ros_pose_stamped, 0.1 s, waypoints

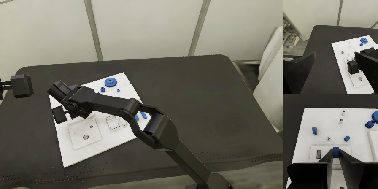R 415 179 57, 59 17 -79, 29 -96 1, 10. L 350 336 278, 76 0 -65, 1 -100 1, 86. Camera -119 0 707, 66 -10 -75, -15 -99 0
right_pose: {position: {x: 0.4152, y: 0.1793, z: 0.0569}, orientation: {x: -0.935, y: -0.141, z: -0.323, w: 0.044}}
right_gripper: {position: 0.0098}
left_pose: {position: {x: 0.3497, y: 0.3364, z: 0.2784}, orientation: {x: 0.909, y: 0.008, z: 0.418, w: 0.004}}
left_gripper: {position: 0.0860}

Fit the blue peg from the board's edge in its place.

right_pose: {position: {x: 0.4129, y: 0.1832, z: 0.0556}, orientation: {x: -0.935, y: -0.140, z: -0.323, w: 0.044}}
right_gripper: {position: 0.0057}
left_pose: {position: {x: 0.3497, y: 0.3362, z: 0.2780}, orientation: {x: 0.908, y: 0.002, z: 0.418, w: 0.001}}
